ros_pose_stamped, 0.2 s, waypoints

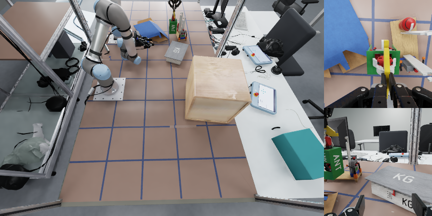R 376 65 154, 95 27 -17, 27 -96 0, 73. L 589 364 287, 2 1 -100, 100 4 2, 8. Camera 421 -1124 993, 3 49 -87, 100 -3 2
right_pose: {position: {x: 0.3757, y: 0.0654, z: 0.1543}, orientation: {x: -0.758, y: -0.106, z: -0.638, w: 0.089}}
right_gripper: {position: 0.0731}
left_pose: {position: {x: 0.5895, y: 0.3640, z: 0.2874}, orientation: {x: 0.693, y: 0.721, z: 0.011, w: 0.005}}
left_gripper: {position: 0.0081}

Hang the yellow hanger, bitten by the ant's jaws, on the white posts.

right_pose: {position: {x: 0.3760, y: 0.0647, z: 0.1547}, orientation: {x: -0.761, y: -0.103, z: -0.635, w: 0.083}}
right_gripper: {position: 0.0737}
left_pose: {position: {x: 0.5937, y: 0.3739, z: 0.2874}, orientation: {x: 0.637, y: 0.771, z: 0.009, w: 0.010}}
left_gripper: {position: 0.0003}
